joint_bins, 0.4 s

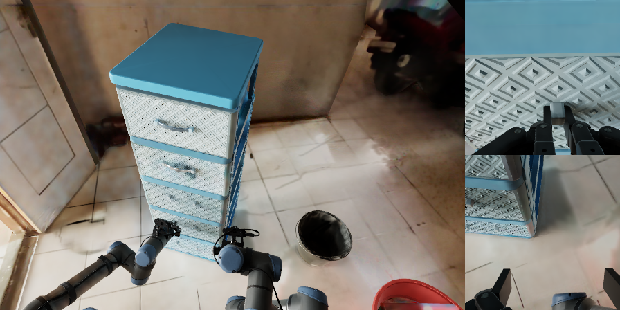R joints -3 -50 -79 -140 61 86, 265 -266 562, 48 -1 -88, -1 -100 1, 88. L joints -115 -76 -126 -12 106 -11, 452 49 364, 83 -10 -55, -12 -99 0, 14. Camera -200 -250 1601, 70 4 -72, 13 -99 8

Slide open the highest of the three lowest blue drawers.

128 128 128 128 128 128 255 112 157 110 114 141 118 1
